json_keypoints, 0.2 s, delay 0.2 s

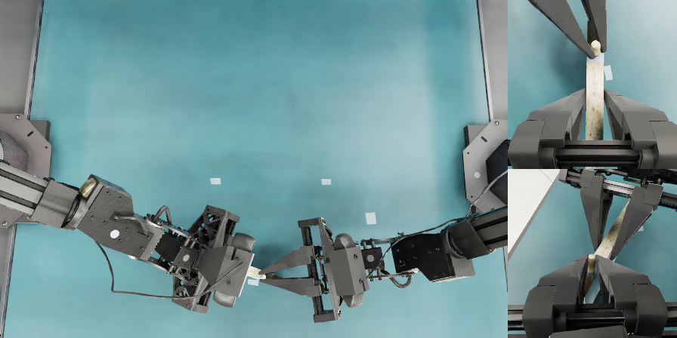R -176 -19 78, -15 96 -25, 99 15 1, 6. L -162 35 51, -18 -55 -82, -95 32 -1, 16. Camera -159 12 797, 21 -1 -98, 1 -100 1
{"right": {"points": [-158.4, -133.9, 108.6, -188.8, -21.1, 78.4, -163.3, -17.1, 78.5]}, "left": {"points": [-141.0, 100.4, 149.6, -179.2, 40.6, 51.2, -145.1, 29.1, 51.5]}}

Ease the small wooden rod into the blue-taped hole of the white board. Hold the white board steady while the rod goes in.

{"right": {"points": [-157.5, -134.1, 104.0, -187.0, -20.9, 75.0, -165.4, -17.4, 75.1]}, "left": {"points": [-141.1, 100.5, 149.6, -176.2, 39.7, 51.3, -148.4, 30.3, 51.5]}}
